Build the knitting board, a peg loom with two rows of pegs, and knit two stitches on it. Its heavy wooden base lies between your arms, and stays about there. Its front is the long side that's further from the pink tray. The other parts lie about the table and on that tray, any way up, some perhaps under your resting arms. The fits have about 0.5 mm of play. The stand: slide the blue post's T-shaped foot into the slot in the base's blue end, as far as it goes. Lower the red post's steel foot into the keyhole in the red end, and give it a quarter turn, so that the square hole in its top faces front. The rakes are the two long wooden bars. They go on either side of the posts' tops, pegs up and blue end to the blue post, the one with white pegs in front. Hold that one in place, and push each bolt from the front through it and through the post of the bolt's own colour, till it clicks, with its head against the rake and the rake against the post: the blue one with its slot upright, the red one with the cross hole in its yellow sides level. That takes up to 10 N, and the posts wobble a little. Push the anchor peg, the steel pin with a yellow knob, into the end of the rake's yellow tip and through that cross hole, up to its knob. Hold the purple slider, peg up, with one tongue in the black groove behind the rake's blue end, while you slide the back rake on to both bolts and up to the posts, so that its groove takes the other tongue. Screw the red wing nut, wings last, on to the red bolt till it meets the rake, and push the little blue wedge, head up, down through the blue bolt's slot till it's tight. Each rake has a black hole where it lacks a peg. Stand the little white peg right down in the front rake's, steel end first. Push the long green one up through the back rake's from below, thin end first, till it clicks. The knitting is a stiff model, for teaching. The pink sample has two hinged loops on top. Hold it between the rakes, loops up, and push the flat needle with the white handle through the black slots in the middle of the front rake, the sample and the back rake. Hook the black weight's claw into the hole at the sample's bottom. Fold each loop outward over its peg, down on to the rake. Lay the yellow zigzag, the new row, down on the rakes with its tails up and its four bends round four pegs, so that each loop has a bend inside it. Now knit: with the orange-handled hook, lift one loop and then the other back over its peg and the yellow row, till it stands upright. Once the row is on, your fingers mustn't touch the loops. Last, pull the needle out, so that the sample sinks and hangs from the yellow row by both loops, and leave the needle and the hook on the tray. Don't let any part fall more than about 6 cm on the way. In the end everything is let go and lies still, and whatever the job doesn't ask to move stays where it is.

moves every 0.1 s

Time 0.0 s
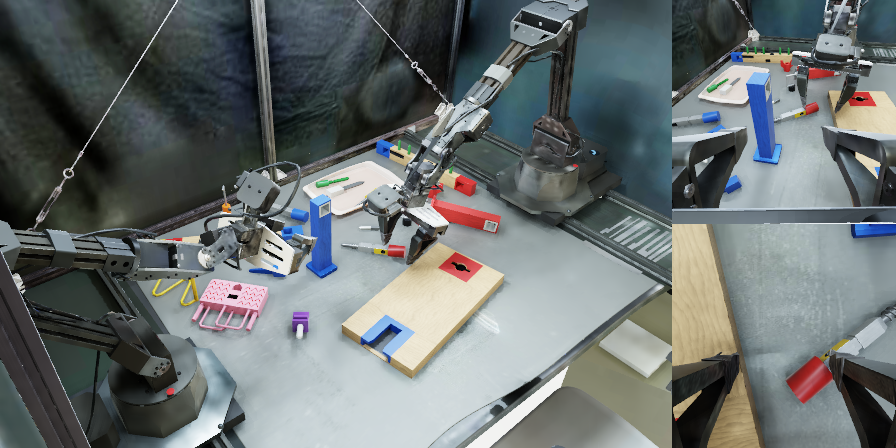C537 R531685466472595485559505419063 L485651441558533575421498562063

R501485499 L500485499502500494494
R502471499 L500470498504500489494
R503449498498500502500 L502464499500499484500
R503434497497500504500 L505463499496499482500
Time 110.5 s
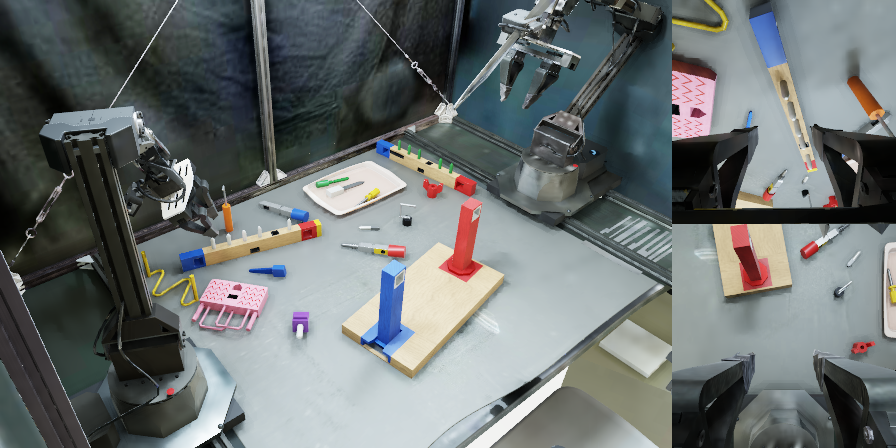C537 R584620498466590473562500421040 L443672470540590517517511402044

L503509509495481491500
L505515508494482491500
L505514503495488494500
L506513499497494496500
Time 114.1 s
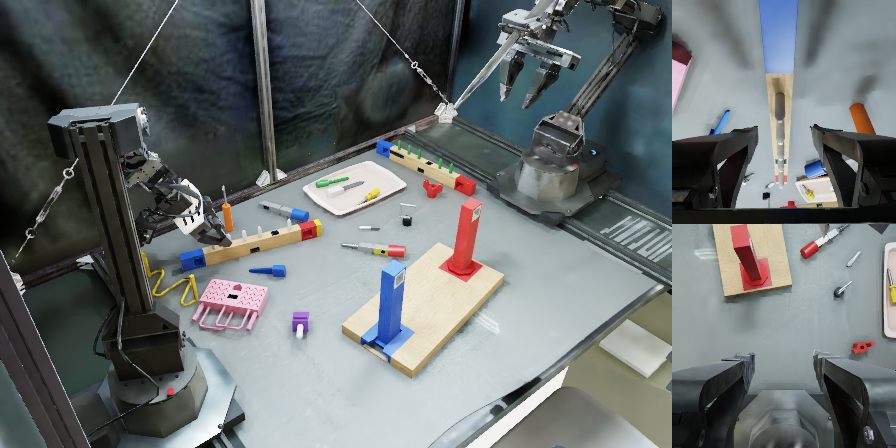C537 R584620498466590473562500421040 L447682474545587521539501408044

hold
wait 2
L504505502
L507511503
L505510503
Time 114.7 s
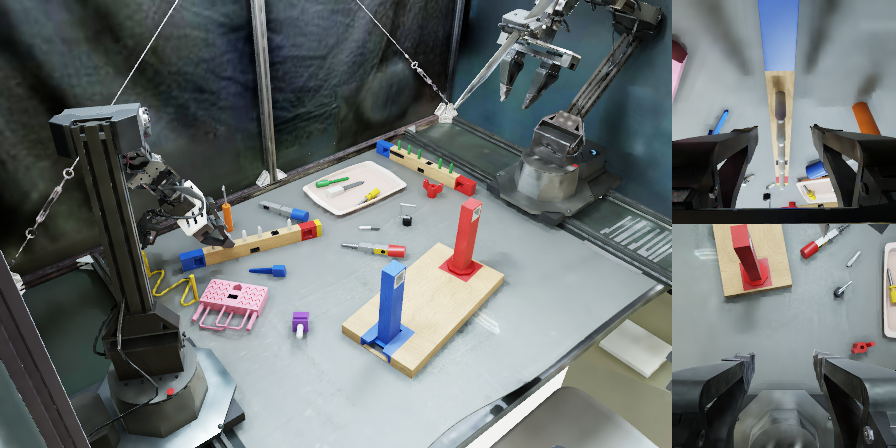C537 R584620498466590473562500421040 L448683475545587521539502408044

L505511502
L504511503
L505512501
L504510501
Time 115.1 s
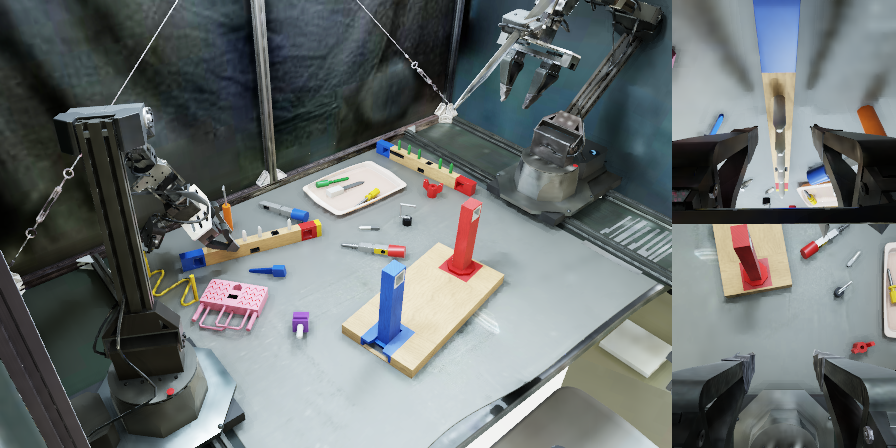C537 R584620498466590473562500421040 L450686475545587521539502408044

L503508502
L503509501
L504510501
L503510501
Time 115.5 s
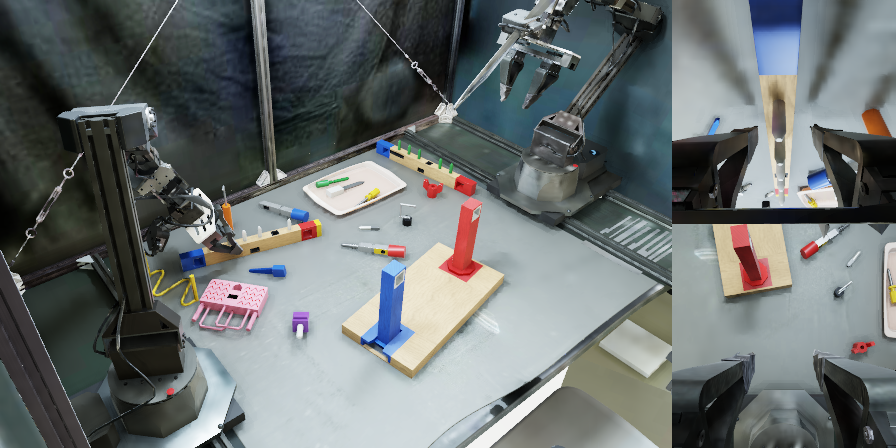C537 R584620498466590473562500421040 L451688476545587521539502408044

L503507501
L501505500
L500503500
L499503499
L499503500
L499502500
L499502500
L499502500
L499502500
L499502500
L499502500
hold
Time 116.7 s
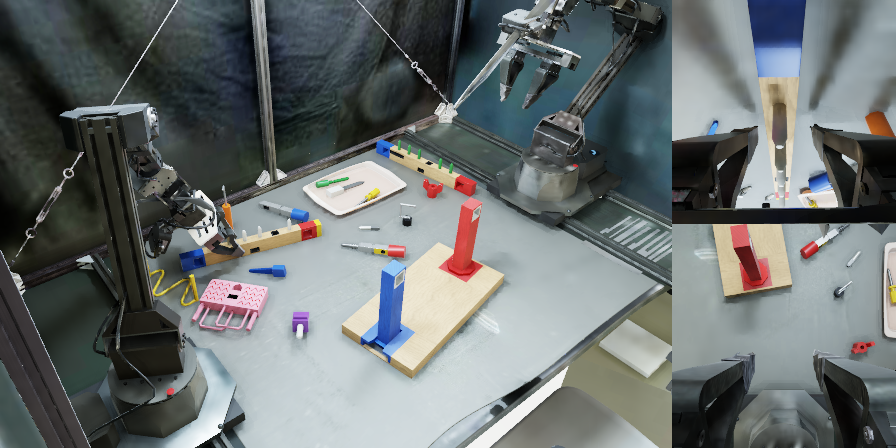C537 R584620498466590473562500421040 L452690476545587521539502408044

hold
hold
L499500500499500500460
L499500501500500500460
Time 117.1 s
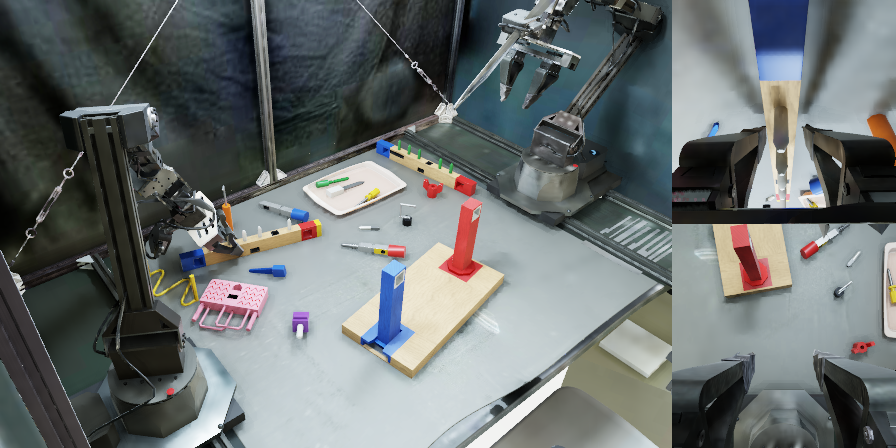C537 R584620498466590473562500421040 L452690476545587520539501408025

L500500501500500501471
L500499501500499501482
L500499501500500500482
L500499502500500500482
